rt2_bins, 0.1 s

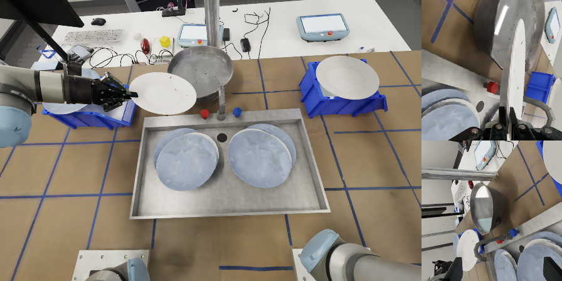R 534 -472 405, 44 73 -52, -27 -45 -85, 88. L 589 260 263, 31 -74 -60, 34 -50 79, 6. Camera 227 -10 687, 41 4 -91, -2 -100 -6

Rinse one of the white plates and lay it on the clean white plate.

0 128 128 128 128 128 128 0 137 122 136 129 127 128 255
